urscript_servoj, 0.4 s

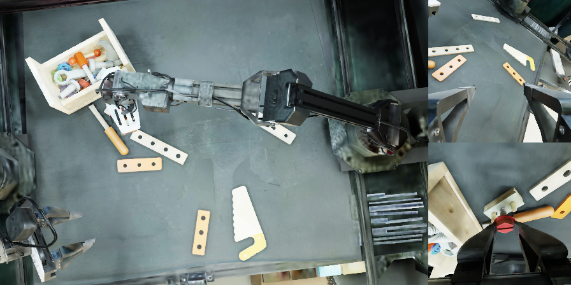R joints -14 52 -48 7 71 153, 117 148 65, -6 26 -96, -98 -22 0, 24. L joints -68 -24 52 -112 -69 39, -143 209 196, 17 -86 -49, -81 -40 43, 61. Camera -76 -63 1097, 9 -2 -100, -12 -99 0
servoj([-0.2374, 0.9090, -0.8425, 0.1278, 1.2442, 2.6704]) # right
rq_move(156) # right
servoj([-1.1875, -0.4144, 0.9151, -1.9606, -1.2031, 0.6843]) # left
rq_move(0) # left

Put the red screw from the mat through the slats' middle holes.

servoj([-0.2368, 0.9217, -0.8306, 0.1298, 1.2275, 2.6635]) # right
rq_move(255) # right
